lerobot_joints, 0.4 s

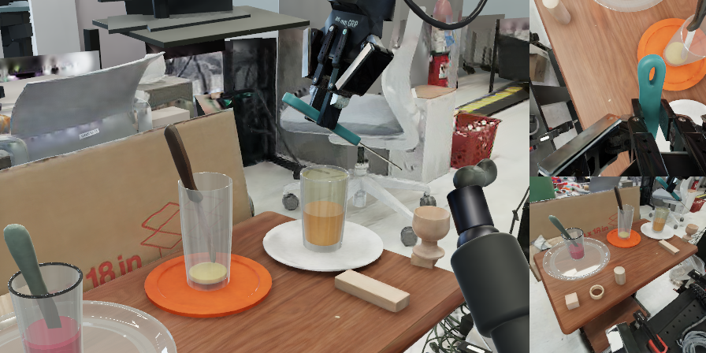R joints -21 6 3 -122 26 125 75, 550 -102 228, 11 36 -93, 95 -31 -1, 21. Camera 72 489 434, 65 -68 -35, -72 -69 0
{"j1.pos": -21.3, "j2.pos": 6.5, "j3.pos": 2.9, "j4.pos": -121.6, "j5.pos": 25.9, "j6.pos": 124.8, "j7.pos": 74.8, "grip.pos": 24}

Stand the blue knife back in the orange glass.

{"j1.pos": -28.5, "j2.pos": 17.7, "j3.pos": 1.8, "j4.pos": -104.3, "j5.pos": 40.7, "j6.pos": 107.6, "j7.pos": 62.6, "grip.pos": 0}
